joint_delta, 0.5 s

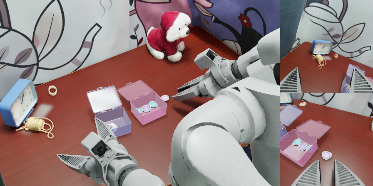R joints -90 0 -1 -145 -54 -67 71, 311 -161 47, 64 33 -70, 46 -89 0, 32. L joints 141 -18 -9 -168 -18 31 -11, 218 257 181, 94 0 -35, 12 -94 33, 119. Base. Camera -455 547 1004, 60 -43 -68, -58 -81 0

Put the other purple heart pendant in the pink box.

R531497483530485481499514 B500500500
